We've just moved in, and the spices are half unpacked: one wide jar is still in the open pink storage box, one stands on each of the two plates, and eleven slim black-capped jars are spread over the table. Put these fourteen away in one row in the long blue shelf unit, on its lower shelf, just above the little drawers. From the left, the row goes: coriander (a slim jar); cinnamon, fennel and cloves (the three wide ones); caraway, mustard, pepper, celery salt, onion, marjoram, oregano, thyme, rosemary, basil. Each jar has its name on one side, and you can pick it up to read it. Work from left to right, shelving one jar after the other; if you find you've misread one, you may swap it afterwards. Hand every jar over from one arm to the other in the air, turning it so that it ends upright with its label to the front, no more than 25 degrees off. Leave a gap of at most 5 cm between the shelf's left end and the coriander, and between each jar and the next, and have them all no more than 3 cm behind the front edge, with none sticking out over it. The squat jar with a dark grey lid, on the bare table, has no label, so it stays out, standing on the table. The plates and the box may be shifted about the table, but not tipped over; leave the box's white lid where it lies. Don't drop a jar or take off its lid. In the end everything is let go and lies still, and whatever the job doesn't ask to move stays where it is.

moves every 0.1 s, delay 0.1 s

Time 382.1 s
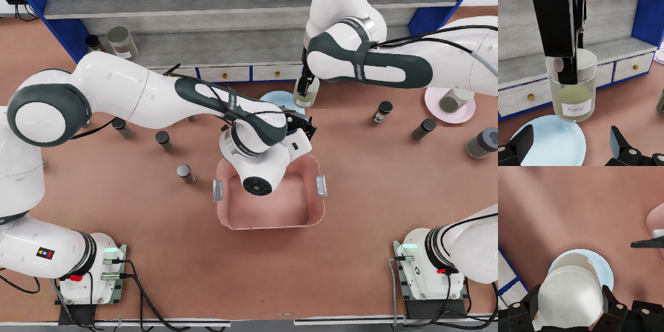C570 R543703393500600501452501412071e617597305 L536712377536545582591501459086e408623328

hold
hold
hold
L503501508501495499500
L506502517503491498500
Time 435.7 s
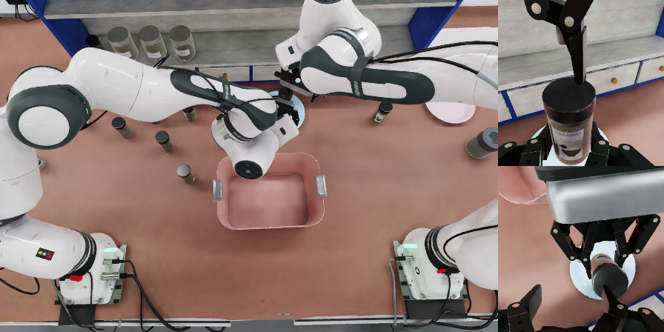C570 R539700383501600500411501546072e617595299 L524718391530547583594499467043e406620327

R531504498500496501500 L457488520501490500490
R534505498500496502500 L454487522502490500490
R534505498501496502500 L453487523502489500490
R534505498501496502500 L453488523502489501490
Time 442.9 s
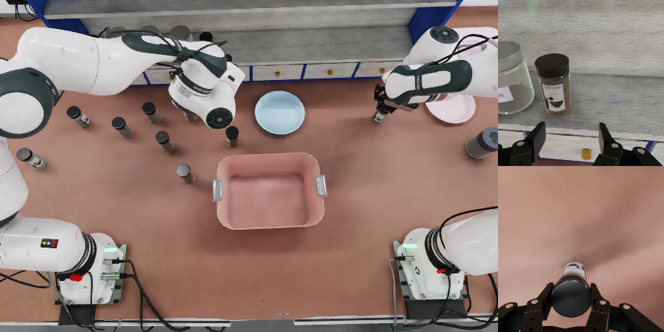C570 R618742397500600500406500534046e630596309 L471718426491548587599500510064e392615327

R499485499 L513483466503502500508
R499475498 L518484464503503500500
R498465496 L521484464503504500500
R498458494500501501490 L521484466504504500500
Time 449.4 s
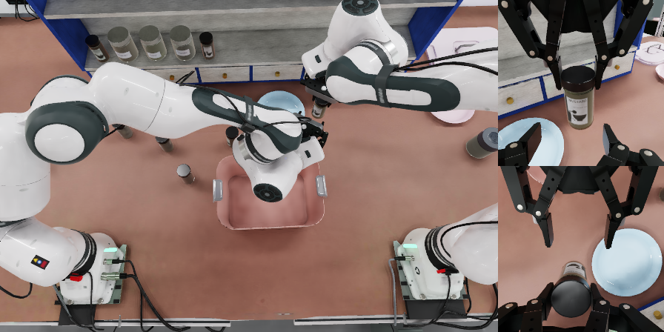C570 R554705381501600500411501545046e624592294 L547712374541544580589501454072e417624322

L523513526497502500500
L523513523497502500500
L521512519
L520510516
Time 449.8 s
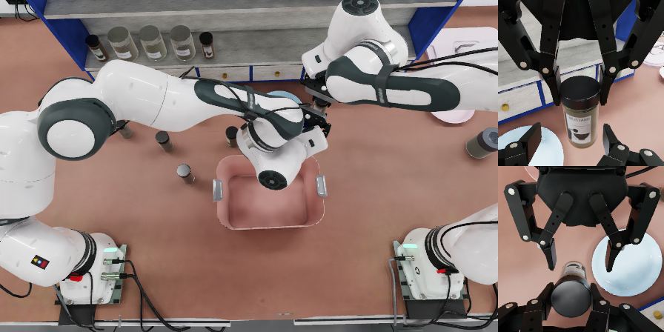C570 R554705381501600500411501545046e624592294 L550713380541545579589501454072e418627325

L517509512
L516509509
L514508506
L513508504
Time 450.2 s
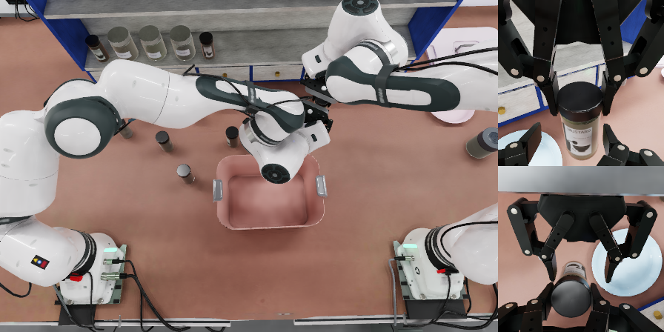C570 R554705381501600500411501545046e624592294 L551713383541546579589500454072e419629326

L512507503
L512507503
L512507503
L511507503
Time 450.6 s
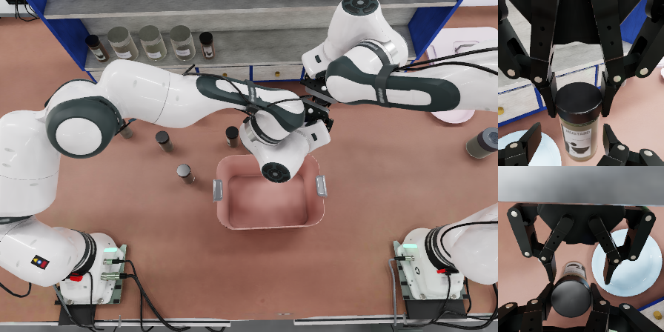C570 R554705381501600500411501545046e624592294 L552714383542546578588500453072e419631326

L509505502
L506503500
L503500500501500500460
L500498500501500500460
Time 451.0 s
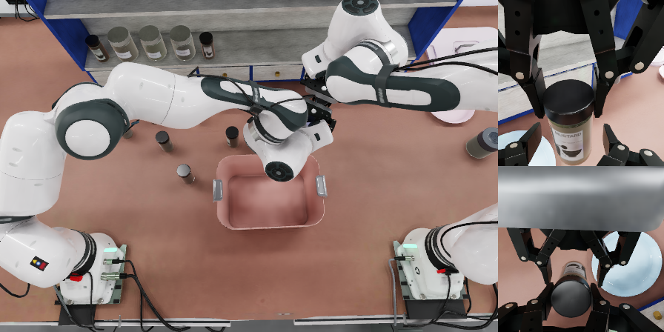C570 R554705381501600500411501545046e624592294 L555716384542546578588500453071e421633326

L498497500501500500460
L497497500500500500460
L497497500500500500460
L497497500500500500460
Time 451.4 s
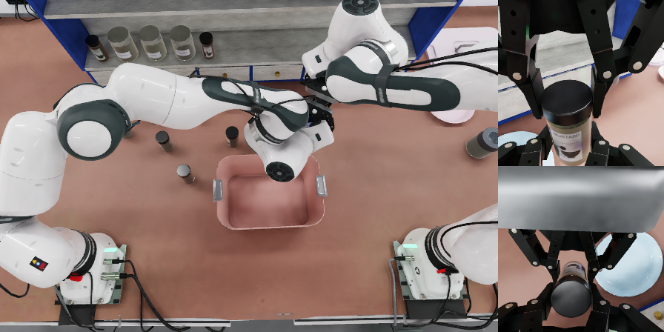C570 R554705381501600500411501545046e624592294 L555716384542546578588500452043e421633326

L497497500500500500460
L497497500
L497497500
L497497500
L497497500
R499499500500501500517 L497497500
R499499500500501500517 L497498499
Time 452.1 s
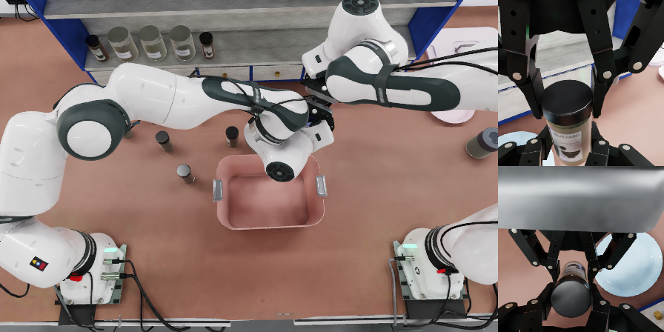C570 R554705381501600500411501545046e624592294 L555716384542546578588500453043e421633326

R500500500500501500517 L497498499
R500500500500501500515 L498499498
L498501497
L498504497
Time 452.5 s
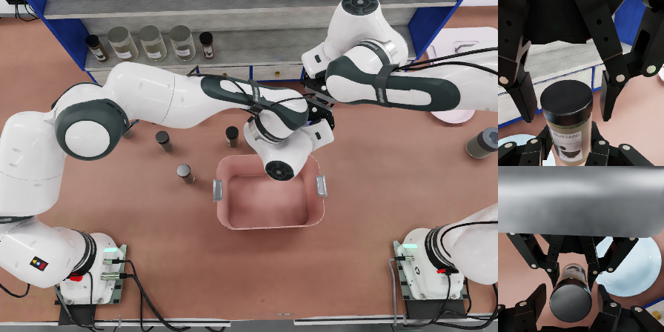C570 R553705381501600500411501545063e624592294 L555714384542545579588501452043e421632326

L498504498
L499503499
hold
hold
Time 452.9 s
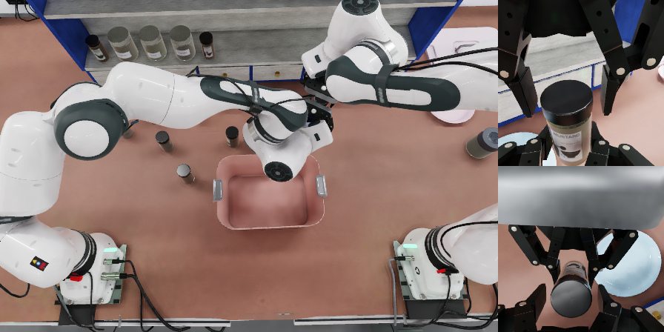C570 R553705381501600500411501545063e624592294 L554715384542546578588501452043e421632326

hold
R501492500
R501483500
R502472500500503500500
R504464499499506500500
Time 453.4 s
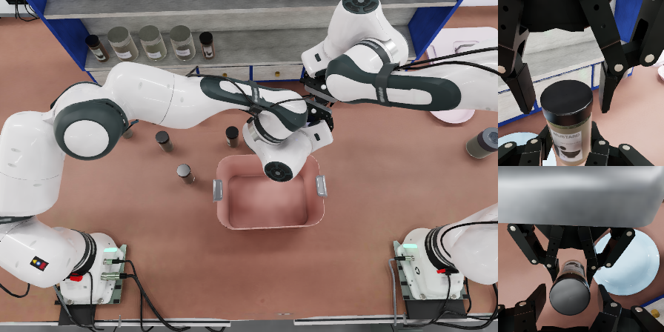C570 R553702381500600500411500546063e625592293 L554715384542546578588501452043e421632326

R507470499499513500500 L493501505500497499490
R510480499498519500500 L487501509500496500490
R511492499498523500500 L474500517500492500490
R512499500497524500500 L464499522500490500490
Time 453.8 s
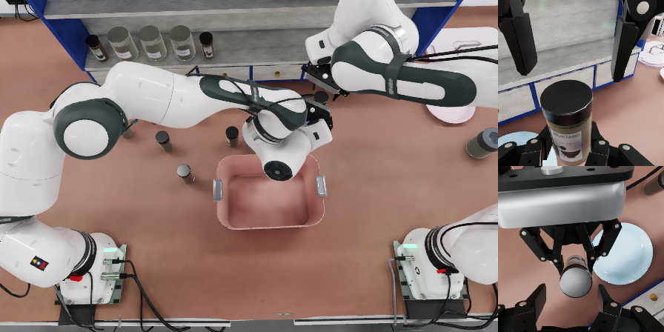C570 R554695382499600500420499560063e627591291 L552716386541546579589499454043e420632327

R509501499498517500500 L468498517500491501490
R509501499498516500500 L464496518501491501490
R509502498498516500500 L461495519501490501490
R509502497498517500500 L460495519501489501490
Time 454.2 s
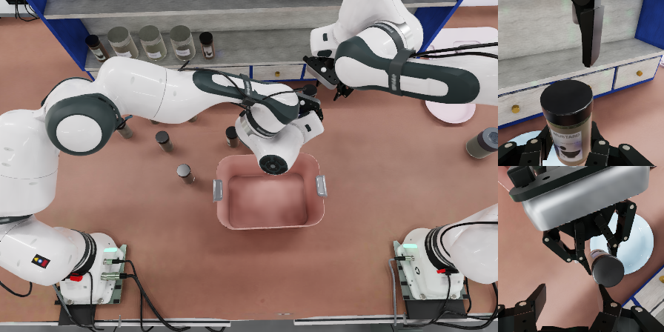C570 R556695383498600499432499574063e627591291 L543716392534546582593499463043e416629327

R510503497498517501500 L456496521501488501490
R510503497498518501500 L455496523501488501490
R511503496498517501500 L456496522501488501490
R511503496499517501500 L455495523501488501490
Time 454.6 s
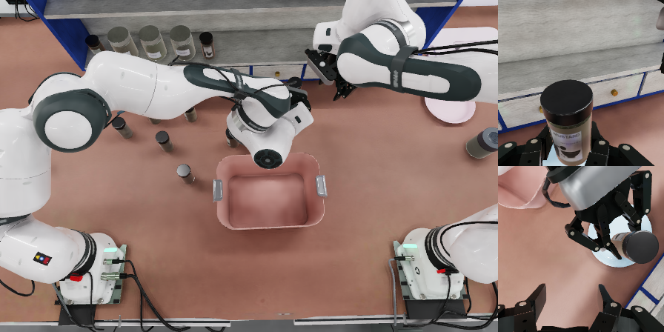C570 R557695383497600498445500583063e627591291 L533716398525546585596499472043e413627328

R511503496499518501500 L455495524501487501490
R510502496500517501500 L457495523501488501490
R510502497500518501500 L456495523501488501490
R510501497500518501500 L455495524501488501490
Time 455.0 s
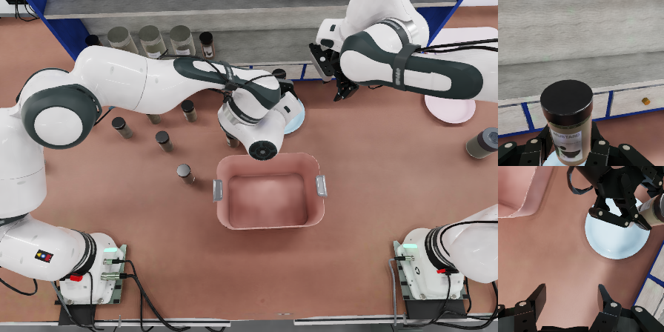C570 R559696384496600497463501593063e628591291 L519715407514547587599499485043e409624328

R510502497500517501500 L457494523501488501490
R511502497501518501500 L456494523502488501490e494487492
R511502497501518502500 L456494524502488501490e495487492
R510502496501517502500 L458494522502488501490
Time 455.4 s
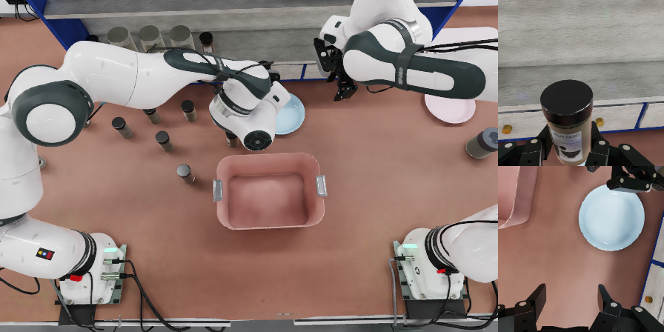C570 R561696384494600498481501598063e629591290 L506715414504547588600499496043e406622328

R511501496501518502500 L458493523501488501490
R511501496501518502500 L458493523501488500490
R510501496501517501500 L460493523501489500490
R511502496501519502500 L461495526501489501490
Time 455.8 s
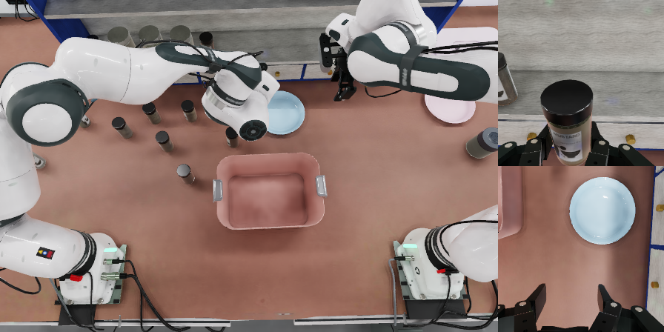C570 R563697385492600499499501600063e630591289 L494715421494546588600499508043e403620328

R511502497501521502500 L462496529501490501490
R510502497501517502500 L472497524501492501490
R511502496501518501500 L479497528501494500490
R511502496501521502500 L484498532501495500490
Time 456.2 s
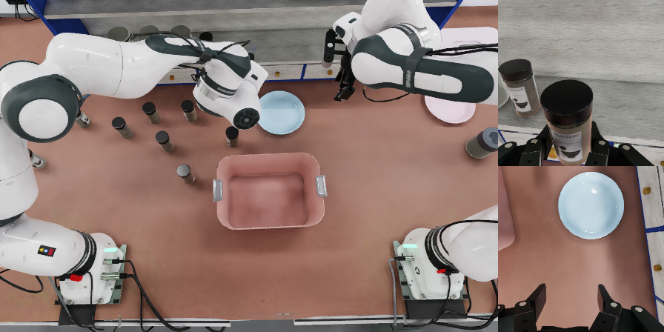C570 R564697385491600501518501598063e631590288 L483715429486546588599500515043e401620329

R512502497501524502500 L489499537501497500490
R513502497501525502500 L493502540
R513502497501526502500 L499506540
R513502496502525502500 L502509538
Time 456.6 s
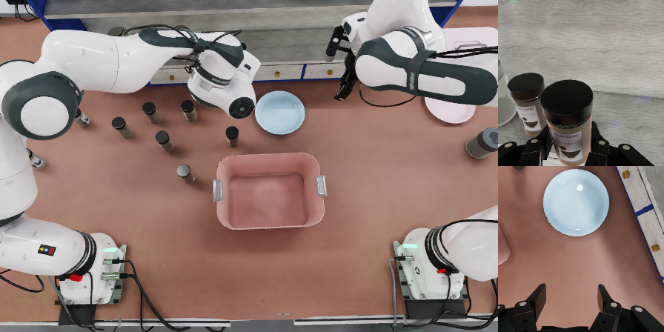C570 R567698386490599504542501591063e632590287 L477714437483545588598499520043e399621330

R510501495502518501500 L506509530
R510501495502518501500 L509511523499503502490
R511501496502520501500 L510513518500503502490
R512502497502523500500 L511512515501503502490
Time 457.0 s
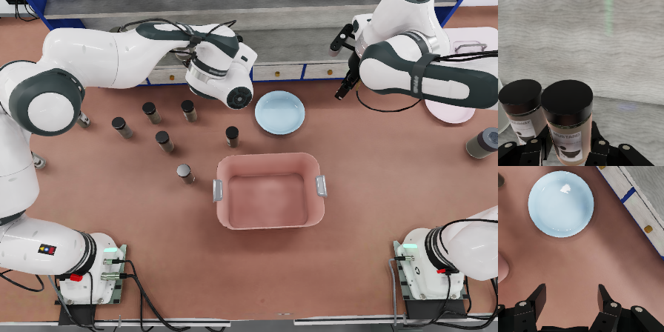C570 R569698386489599506561502579063e632590285 L476716442482547587598498521043e399624333

R514502497503525500500 L511511513501503502490
R514502497503525500500 L511509512501503502490
R516502498504525499500 L511507512501503502490
R517502498504525498500 L511506512502503502490
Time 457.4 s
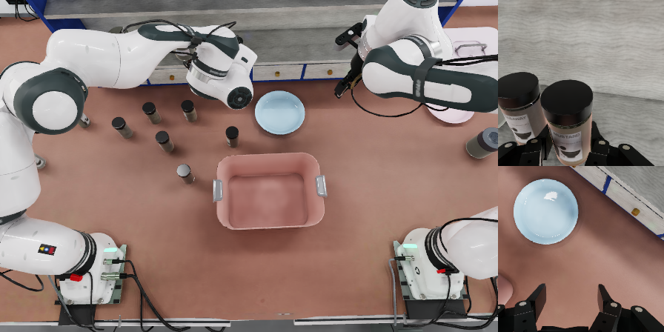C570 R570699387488599509580504560063e633590284 L476719443482547586598498521043e399626334

R518502499504525497500 L511506511502504502490
R518502499504524497500 L511507511502504502490
R518501500504524497500 L511508511502503502490
R516501500504516496500 L511507510502503502490
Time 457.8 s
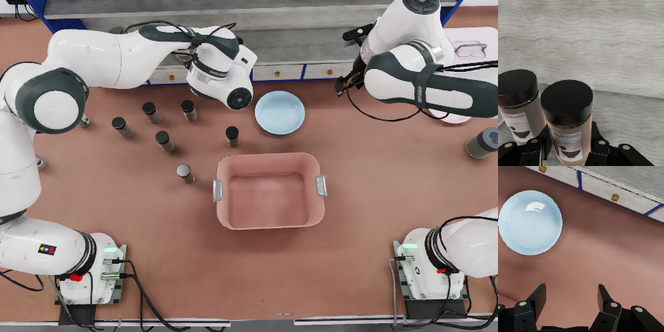C570 R573700387491599513593504536063e633589282 L476720443482547586598499521043e399626334

R513500499504509496500 L511505510502503501490
R511500499504503496500 L511505510502503501490
R510499499504501496500 L511505510502503501490
R510499498503500496500 L511505510502503501490
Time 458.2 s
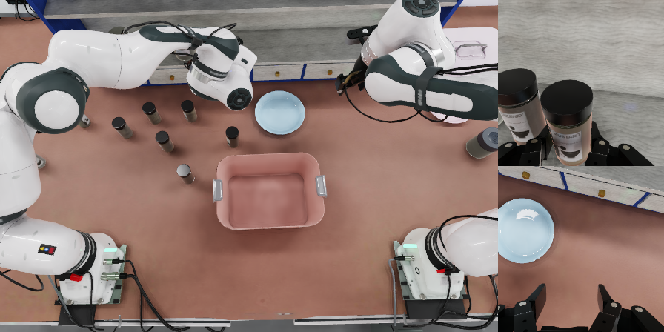C570 R574700387492599514596504528063e633589281 L476720443482547586598499520043e399627335

R510499498503499496500 L511505510502502501490
R508499498503499497500 L510505509
R505499498502499498500 L509505506
R503500499 L506505503
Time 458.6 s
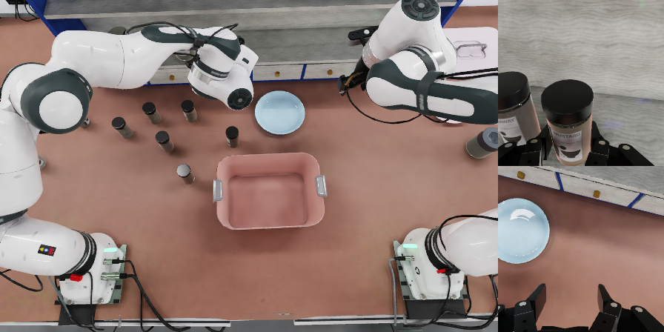C570 R576700387495599516596500528063e634589280 L478720445484545588598499519043e400628335

L503505500
L501505499
R499501502 L500505498
R499501502 L499505498
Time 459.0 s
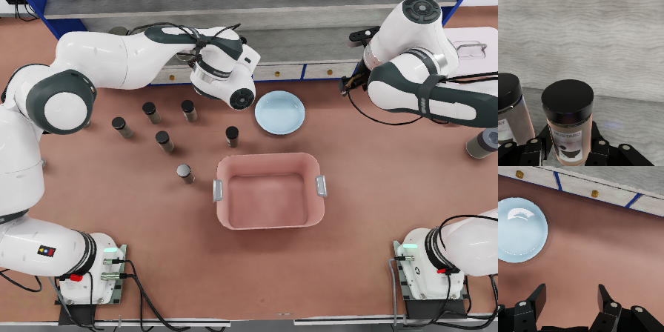C570 R576699386495598517596500528063e634589279 L479720446484544588598499519043e401629335

R499501501 L499505498
L499505498
L499505498
L499505498
L499505498
L499505498
L499505498
L499505498
L499505498
L499505498
L499505498
L499505498
R495500501500505500500 L500505498498501501520
R492500500499510500500 L500505498498501501520
R489500499500514500500 L498504498498501501520
R488499500500516500500 L496501498499500501513
